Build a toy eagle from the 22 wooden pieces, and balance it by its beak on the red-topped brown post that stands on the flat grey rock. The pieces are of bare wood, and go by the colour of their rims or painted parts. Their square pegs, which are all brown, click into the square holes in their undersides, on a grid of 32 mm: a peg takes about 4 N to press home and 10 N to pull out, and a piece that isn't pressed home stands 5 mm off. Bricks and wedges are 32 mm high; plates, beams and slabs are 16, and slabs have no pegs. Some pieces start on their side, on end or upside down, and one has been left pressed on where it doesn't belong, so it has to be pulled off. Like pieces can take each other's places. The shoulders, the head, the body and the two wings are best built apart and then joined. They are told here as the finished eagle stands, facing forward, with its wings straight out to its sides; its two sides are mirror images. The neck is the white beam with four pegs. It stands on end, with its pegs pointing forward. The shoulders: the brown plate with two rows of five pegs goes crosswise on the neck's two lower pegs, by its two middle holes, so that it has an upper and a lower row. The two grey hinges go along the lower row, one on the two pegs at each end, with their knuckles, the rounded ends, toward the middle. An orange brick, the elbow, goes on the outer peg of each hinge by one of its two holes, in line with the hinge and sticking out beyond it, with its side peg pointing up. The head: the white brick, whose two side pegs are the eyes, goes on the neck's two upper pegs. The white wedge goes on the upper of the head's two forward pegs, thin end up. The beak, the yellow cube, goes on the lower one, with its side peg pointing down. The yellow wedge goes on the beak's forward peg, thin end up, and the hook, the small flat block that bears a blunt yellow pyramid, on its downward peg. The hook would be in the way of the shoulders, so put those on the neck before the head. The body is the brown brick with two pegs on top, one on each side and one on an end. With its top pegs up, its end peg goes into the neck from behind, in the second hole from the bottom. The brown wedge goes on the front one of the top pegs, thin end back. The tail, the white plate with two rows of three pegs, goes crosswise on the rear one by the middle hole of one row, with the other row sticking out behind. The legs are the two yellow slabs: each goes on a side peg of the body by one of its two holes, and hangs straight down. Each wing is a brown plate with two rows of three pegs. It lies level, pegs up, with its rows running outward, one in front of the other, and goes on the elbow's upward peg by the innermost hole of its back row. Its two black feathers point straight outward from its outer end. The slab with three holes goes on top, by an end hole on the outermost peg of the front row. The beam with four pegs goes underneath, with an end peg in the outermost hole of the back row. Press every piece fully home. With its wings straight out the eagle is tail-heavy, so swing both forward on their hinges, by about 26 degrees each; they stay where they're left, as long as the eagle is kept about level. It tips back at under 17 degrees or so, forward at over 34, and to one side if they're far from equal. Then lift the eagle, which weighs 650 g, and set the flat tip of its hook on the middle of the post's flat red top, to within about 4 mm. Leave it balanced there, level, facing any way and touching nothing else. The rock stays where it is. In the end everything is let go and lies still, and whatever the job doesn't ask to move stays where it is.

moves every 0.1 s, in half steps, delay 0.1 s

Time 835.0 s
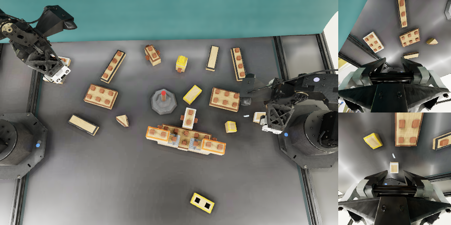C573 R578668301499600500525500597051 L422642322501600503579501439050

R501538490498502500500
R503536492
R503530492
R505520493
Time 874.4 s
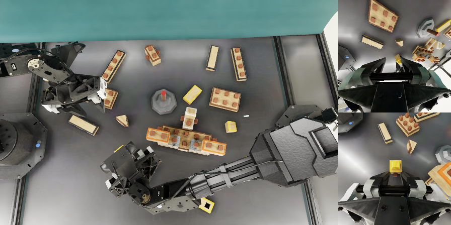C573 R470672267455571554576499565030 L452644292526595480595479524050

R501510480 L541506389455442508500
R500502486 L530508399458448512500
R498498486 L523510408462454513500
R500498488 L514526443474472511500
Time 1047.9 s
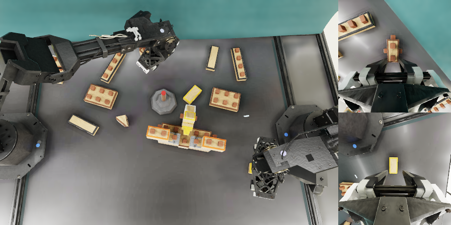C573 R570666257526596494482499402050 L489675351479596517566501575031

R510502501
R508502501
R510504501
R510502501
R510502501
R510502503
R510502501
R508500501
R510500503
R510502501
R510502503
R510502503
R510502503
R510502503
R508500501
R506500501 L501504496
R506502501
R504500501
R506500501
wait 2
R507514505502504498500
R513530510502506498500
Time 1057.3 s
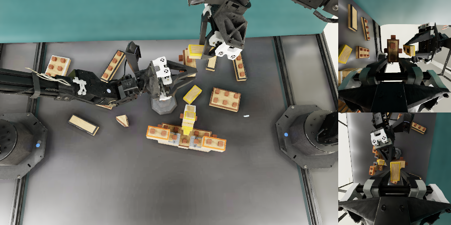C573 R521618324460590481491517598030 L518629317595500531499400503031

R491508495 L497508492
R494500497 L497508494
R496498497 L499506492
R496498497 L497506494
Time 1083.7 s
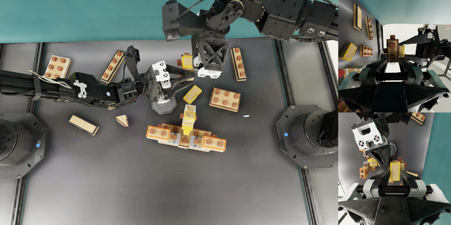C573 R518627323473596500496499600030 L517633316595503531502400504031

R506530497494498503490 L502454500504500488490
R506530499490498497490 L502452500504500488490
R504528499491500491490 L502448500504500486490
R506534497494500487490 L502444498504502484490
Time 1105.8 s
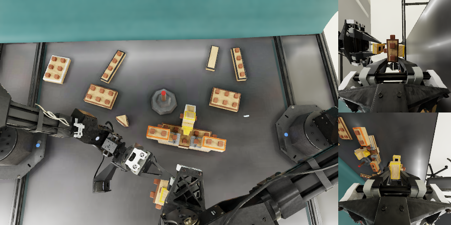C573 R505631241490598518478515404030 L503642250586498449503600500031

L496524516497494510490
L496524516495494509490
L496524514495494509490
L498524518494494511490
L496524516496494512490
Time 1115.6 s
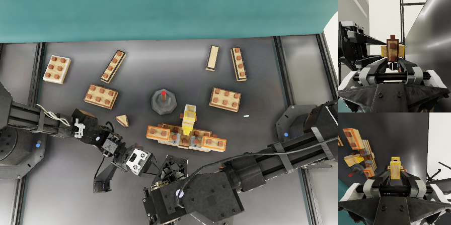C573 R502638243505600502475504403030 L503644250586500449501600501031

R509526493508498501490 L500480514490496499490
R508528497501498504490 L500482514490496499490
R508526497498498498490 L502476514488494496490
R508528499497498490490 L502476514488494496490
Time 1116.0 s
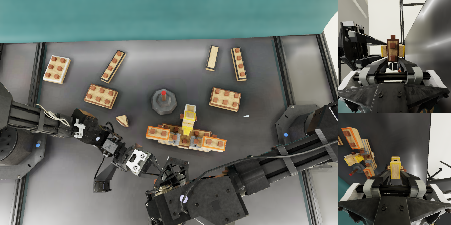C573 R502639242501600504475504403030 L503644250586500449501600502031

R508532499500498486490 L502470514491494495490
R500500500500500500490 L500500500500500500490
R500500500500500500490 L500500500
R500506498 L501498504
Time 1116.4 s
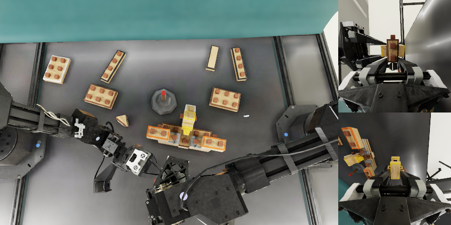C573 R502639242502600503476503403030 L503644250586500449501600502031

R504506501 L501498504
R502506500 L501496506
R502506500 L501498506
R502502500 L499500504
R502500502 L499504504
R500496502500500500490 L499504506496496501490
R498492500 L499508504495498503490
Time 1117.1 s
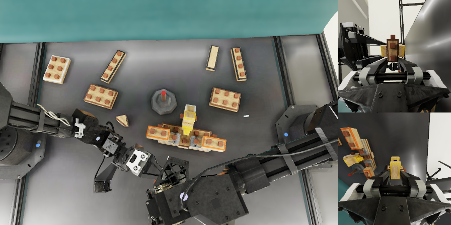C573 R502639242502600502475503403030 L503644249586500449502600503031

R498488500498500502490 L497510504495498503490
R498486500499498504490 L497512506497498506490
R498482498 L497514504497498506490
R498478498 L495518503497498508490
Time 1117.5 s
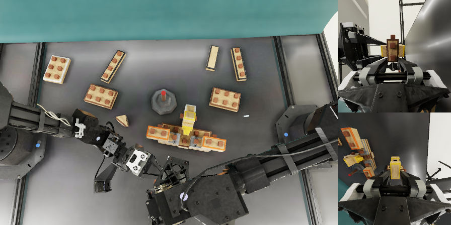C573 R502639242502600502475503403030 L503644249586500449502600503031

R496476499497498506490 L497520506497498508490
R496474499497500506490 L495522503497498508490
R496470497497498508490 L495526505497498510490
R496466497497498508490 L493530505496498512490
R496464497497498510490 L493530505498498512490
R496462497497500510490 L493534505498496512490
R496460499497500510490 L493538505498496514490
R496454497496498512490 L493542507498498514490
R496452499496498512490 L491542507498498516490
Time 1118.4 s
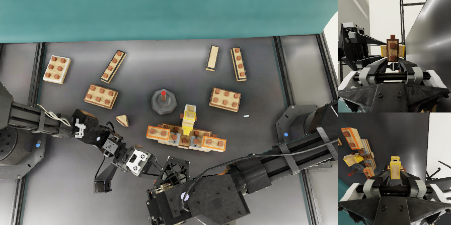C573 R502638242501600502475502403030 L503643249586499449503600502031

R500500500500500500490 L500500500500500500490
R500500500 L500500500
hold
R498496502 L500504502
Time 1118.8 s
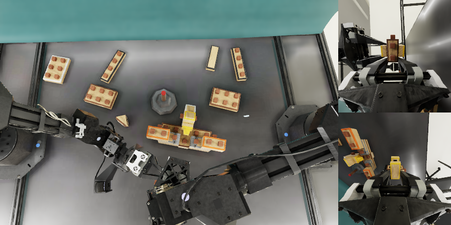C573 R503638242501600502475502403030 L503643249586499448503600503031

R500496502
R498496502500500500521
R500496502500500500521
R497498504500500500517
L497502504
R499496506 L496504501
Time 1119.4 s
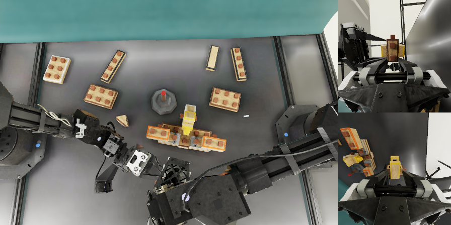C573 R502638242501600502475502403049 L504643249586498448504600504031

R499498506 L496504499
R499500504 L496502501
R500464502 L496504501
R499434504 L496506501
R499402510498522500500 L495506503
R498386516494542499500 L497506510
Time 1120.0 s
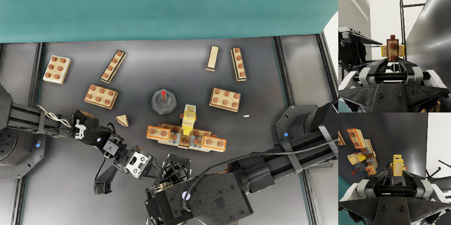C573 R502630243502600503471503404050 L503643248585499447504600504031

R498420526492564497500 L479486521
R500460532490572497500 L459472535496498501490
R500486518492546497500 L424454554495496503490
R501490504494518499500 L398444569495494503490
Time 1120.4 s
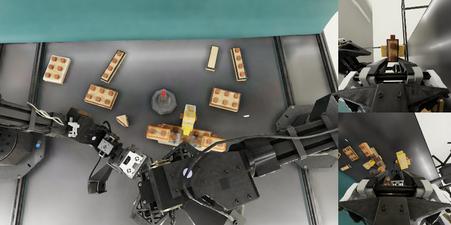C573 R502621249503600499440501420050 L499638248584497445506600503031

R503492490 L377450562497494506490
R506490489 L367460555497494506490
R506492489 L366486534497496510490
R504492488 L369500525499494510490
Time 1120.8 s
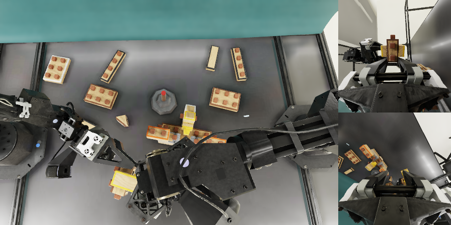C573 R501621250504600498436501423050 L476625257584495446508600503031

R506494501496528497500 L414528512497494510490
R506498515494556497500 L455554506495494509490
R508504529493574493500 L482562502494496511490
R507498535491576495500 L492554503494494511490
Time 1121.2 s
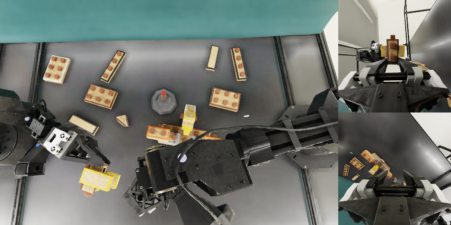C573 R502622252506600496420502440050 L465626257584496446508600505031

R509496536491576495500 L494546501494494511490
R510496532491576493500 L494542501494496511490
R510498528491576491500 L494538503494496511490
R511498526491576491500 L495536507494494511490
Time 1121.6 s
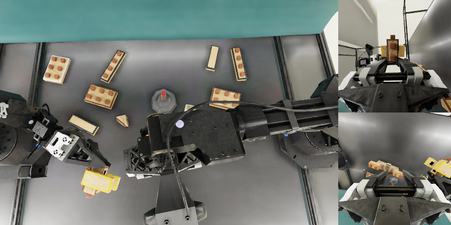C573 R502624260507599490401506486050 L465630256584496446508600504031

R512496528493576491500 L493530505495494509490
R512496528491576491500 L493528505494496511490
R510496528491576491500 L493528507494496511490
R513498524491576489500 L493528507494496511490
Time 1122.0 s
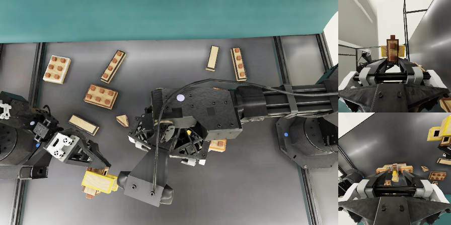C573 R504626267508598483410515542050 L465631256584495447508600504031

R513494524491574489500 L495526507494496511490
R513496522492574487500 L495526509494496511490
R511494522492574487500 L493528507496496512490
R513494522492574485500 L495528509496496512490
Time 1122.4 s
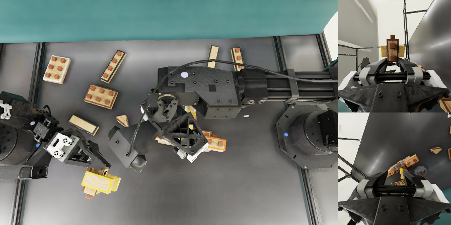C573 R506628273508597477443524579050 L465631256584495446508600504031

R513496522492574485500 L495526509496496512490
R513494524492576485500 L495526509494494511490
R512494518492574485500 L496524512496494512490
R512496518492574483500 L494528511494494511490
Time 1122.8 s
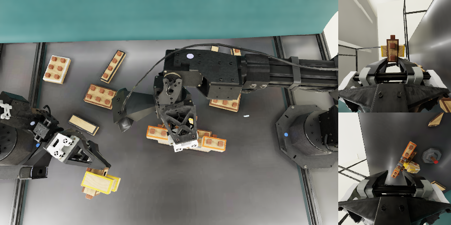C573 R508629278507595471484530594050 L465631256584495446508600504031

R513496520493574481500 L495526509494494511490
R513494520492574483500 L495526507494496511490
R512494518490574483500 L495526509496496512490
R512494518491572481500 L495524507496496512490
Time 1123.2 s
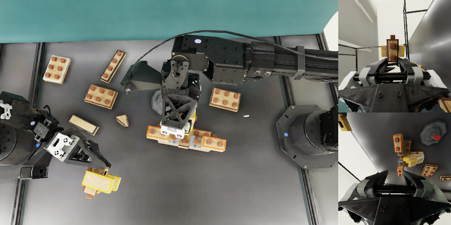C573 R511630282505594466534531589050 L465631256584495447508600504030

R512494518489572478500 L495524509496496512490
R512496518489572478500 L493524509494496511490
R512494518489574478500 L495522509495496509490
R512494518489572476500 L495522509495494509490
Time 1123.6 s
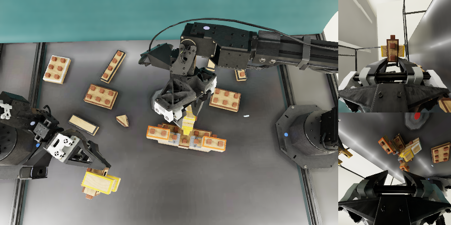C573 R513631287502591460575525561050 L465631255584496446508600504030

R512498518487572476500 L496522512495494509490
R510500517487572476500 L494524511497494510490
R508506513487568476500 L495524509497496510490
R508510513487564476500 L495524509494494511490
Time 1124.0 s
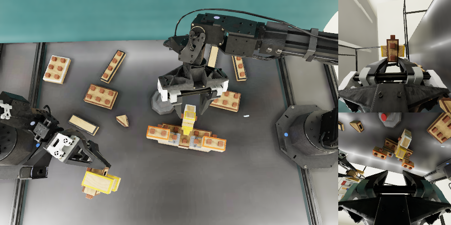C573 R516632291497589454599510512050 L465631256584495446508600504030

R509522511489552480500 L495524509494496511490
R507532509492540487500 L495526509494496511490
R503538506495524493500 L495526509496496512490
R502540502495512495500 L496524512494494511490
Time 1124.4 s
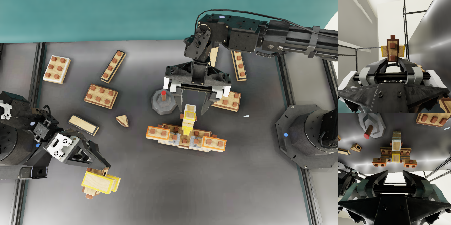C573 R517637294493587452599500486050 L465631255584495446508600504030

R500534500 L497524510494494511490
R496530499 L496524512494494511490
R498526498 L495526509494496511490
R499520496 L495524507497496510490
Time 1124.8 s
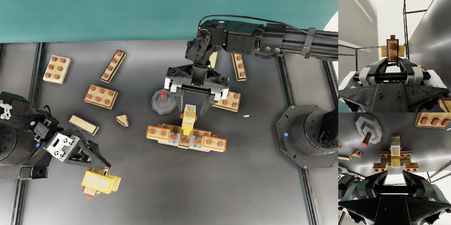C573 R517642295492587451598499482050 L465631256584495446508600504030

R497512495 L495526509494496511490
R497508494 L495526509494496511490
R499506494 L495524509494496511490
R499504494 L495524509496494512490
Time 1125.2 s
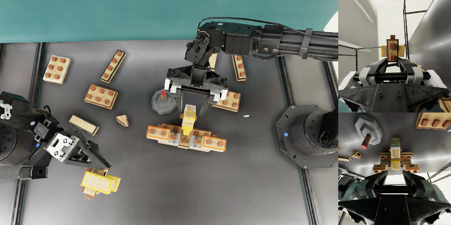C573 R517644295492587451598499482050 L465631255584495446508600504030

R499504492 L494524511494494511490
R497504495 L496524512494494511490
R497502494 L496526512494494511490
R499502496 L496524512494494511490
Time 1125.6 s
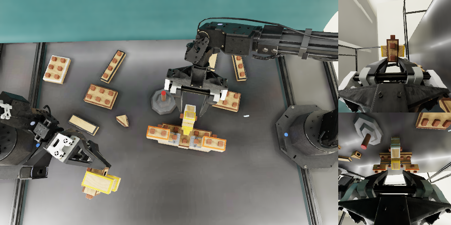C573 R517644295492587451598499482050 L465631256584496446508600504030

R499502496 L495524509495496509490
R497502495 L495524509494496511490
R499502496 L495524509496494512490
R499502496 L496526512496494512490
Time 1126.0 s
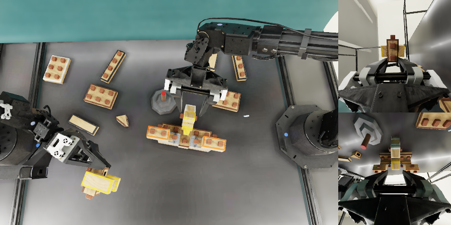C573 R517644295492587451598499482050 L465631256584495446508600504030

R499502496 L495524509494496511490
R499502496 L495522509497496510490
R499502496 L495524509495496509490
R499502494 L495522509495494509490
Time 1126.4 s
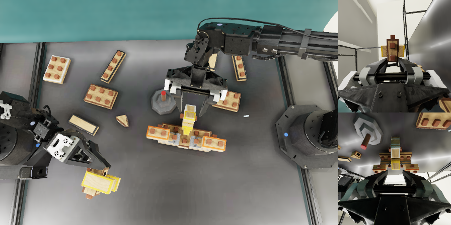C573 R517644295492587451598499482050 L465631255584496446508600504030

R499504496 L496524512495494509490
R499502496 L495524509496494512490
R497500495 L495526509496496512490
R499502496 L495524507496496512490
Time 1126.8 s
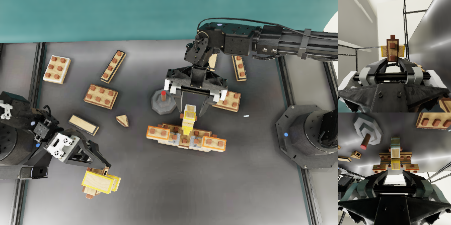C573 R517644295492587451598499482050 L465631256584495446508600504030

R499502496 L495522509495496509490
L495522509495494509490
L494524511494494511490
R499498496 L495526509496494512490
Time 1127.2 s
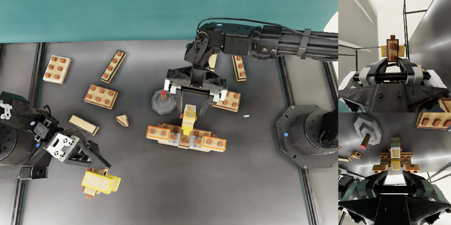C573 R517645295492587450598499482050 L465631256584495446508600504030

L495526509496496512490
L495524509494496511490
L495524507494496511490
L495524509494496511490
L495524509494494511490
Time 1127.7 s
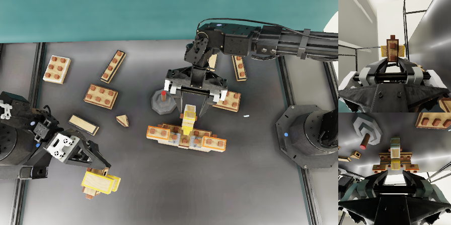C573 R517645295492586450598498482050 L465631256584495446508600504030

R497520490 L495524509494494511490
R497538479 L495524509494496511490
R498548473 L495524507496496512490
R498548471502498500500 L495524509496496512490
R500552470 L497522510495494509490
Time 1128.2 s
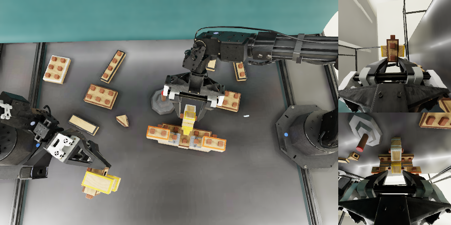C573 R516651292492586450598499482050 L465632256584496446507600504030

R500554468 L495522509495496509490
R500548472 L495522507495496509490
R502540474 L495526509496496512490
R502528484 L497524510497494510490
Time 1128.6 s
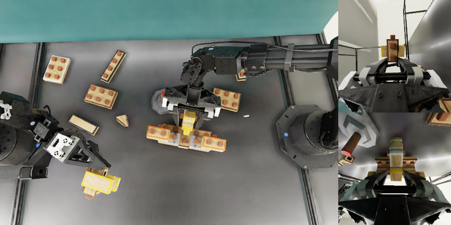C573 R516658288492587451599500483050 L465631255584495446508600504030

R502522486 L496526512496494512490
R503512490 L495524509494496511490
R503508494 L495524507494496511490
R505504495498500500460 L495524509494496511490
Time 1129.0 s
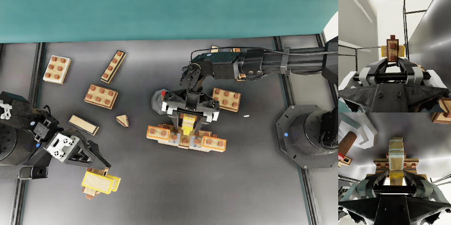C573 R515661287492587451598500483050 L465631256584496446508600504030

R505504495498498500460 L495524509494494511490
R505506497500498498464 L495524509495494509490
R505504497500500498471 L495524509495494509490
R502504498500502500471 L493524507494496511490
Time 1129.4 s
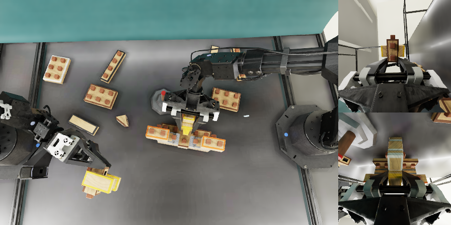C573 R516661286492586450599500483030 L465631256585495447508600504030

R503504496500500498471 L495526507496496512490
R505504497 L495526507496496512490
R502502498 L493524507496496512490
R505506497 L493524507494496511490
R503506496 L493524507494496511490
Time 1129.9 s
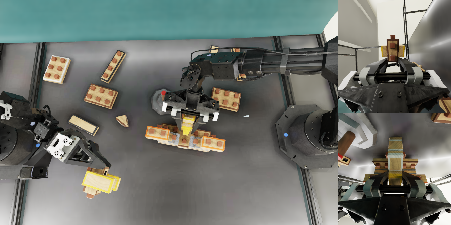C573 R516661286492586450599500483030 L465631256585495447508600504030

R503504496 L495524509494496511490
R502504498 L493524507494496511490
R502504498 L495524509494496511490
R502504498 L495524507494496511490
R502504498 L495524509494496511490
R505504497 L495522509495494509490
R502504498 L495522509494494511490
R503504496 L497522510494494511490
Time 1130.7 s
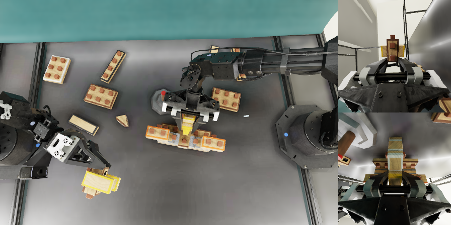C573 R516661286492586450599500483030 L465631256584495447508600504030

R502504498 L495524507494496511490
R503504496 L493524507494496511490
R503504496 L493524507495496509490
R502504498 L495522507495496509490
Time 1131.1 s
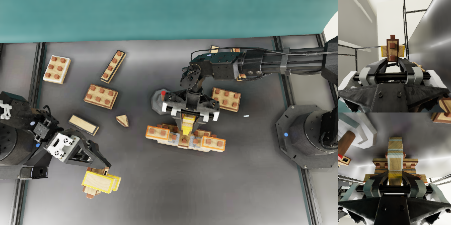C573 R516661286492586450599500483030 L465631256585495447508600504030

R502504498 L493526507494496511490
R503504496 L495526507496496512490
R503506496 L495526507496496512490
R502504498 L495524507496496512490
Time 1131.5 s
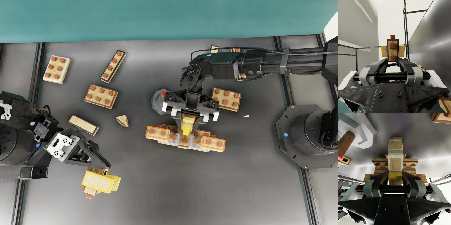C573 R516661286492586450599500483030 L465631256584495447508600504030

R502504498 L495526507494496511490
R502504498 L493524507495496509490
R503504496 L495524509495496509490
R502504498 L495526509496496512490
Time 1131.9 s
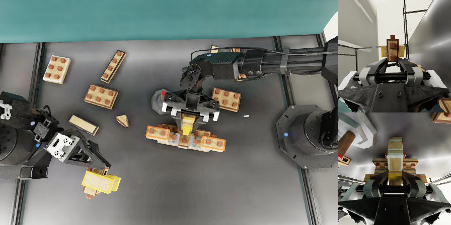C573 R516661286492586450599500483030 L465631256584495447508600504030

R503504496 L495522507497496510490
R501504496 L496522512496494512490
R503504496 L495522509497496510490
R503506496 L495522509495496509490
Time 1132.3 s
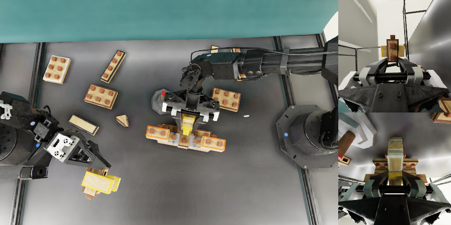C573 R516661286492586450599500483030 L465631255584496446508600504030

R503504496 L495522509495496509490
R502504498 L495524509494496511490
R504506499 L497524510494494511490
R505506497 L496524512497494510490
R502504498 L496524512494494511490
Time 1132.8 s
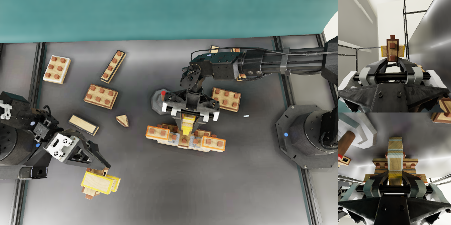C573 R516661286492586450599500483030 L465631255584495446508600504030

R502504498 L495526509496496512490
R505504497 L497526510496496512490
R502504498 L497524510496496512490
R502504498 L496526512494494511490
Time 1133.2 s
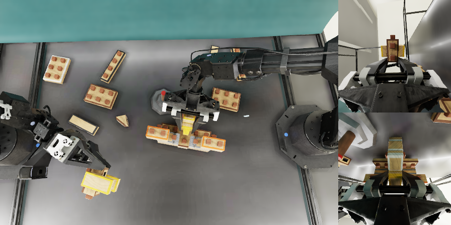C573 R516661286492586450599500483030 L465631255584496446508600504030

R503504496 L496524512494494511490
R504504499 L496522512495494509490
R502504498 L496524512496494512490
R503506496 L496524512494494511490
R505474497 L511536520495488524490
R502448498 L530548532491482535490
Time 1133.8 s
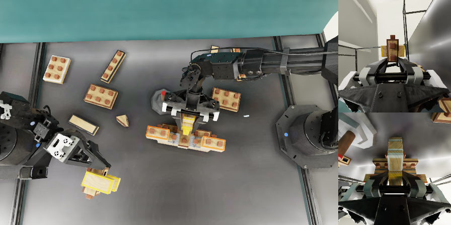C573 R516661286492586450599499483030 L465632256585497447506600504030

R500404500 L552558551487468551490
R494368501503500506490 L567562568484458560490
R498358498508496517490 L564560577479448564490
R505364495513490526490 L555552582477444562490
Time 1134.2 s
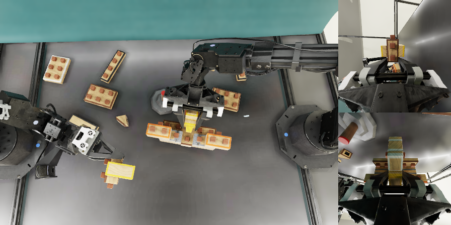C573 R517648286495587450599497484030 L474639263591518462478598496031

R505414491521482539490 L538544578472440559490
R503462490526476546490 L528536576468438554490
R497502490531474551490 L515526565465438550490
R497520490534474549490 L506520557463436547490
